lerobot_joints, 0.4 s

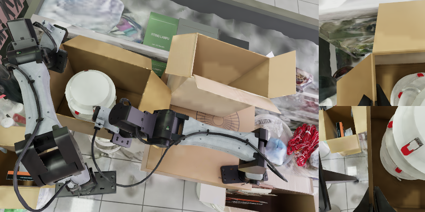R joints 74 124 120 -49 1 -1, 160 229 183, 19 58 -79, 96 -28 3, 3. L joints 19 95 83 -47 19 33, 410 393 181, 57 -15 -81, -31 -95 -4, 3. Camera -5 206 892, 31 -19 -93, -6 -98 18
{"right_j1.pos": 73.8, "right_j2.pos": 123.6, "right_j3.pos": 119.9, "right_j4.pos": -48.8, "right_j5.pos": 0.9, "right_j6.pos": -1.0, "right_grip.pos": 3, "left_j1.pos": 19.1, "left_j2.pos": 94.8, "left_j3.pos": 82.7, "left_j4.pos": -46.8, "left_j5.pos": 19.1, "left_j6.pos": 32.7, "left_grip.pos": 3}

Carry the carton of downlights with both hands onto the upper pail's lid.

{"right_j1.pos": 69.0, "right_j2.pos": 118.7, "right_j3.pos": 103.5, "right_j4.pos": -30.1, "right_j5.pos": -6.0, "right_j6.pos": -8.4, "right_grip.pos": 0, "left_j1.pos": 18.5, "left_j2.pos": 96.3, "left_j3.pos": 73.4, "left_j4.pos": -28.3, "left_j5.pos": 20.8, "left_j6.pos": 27.0, "left_grip.pos": 0}
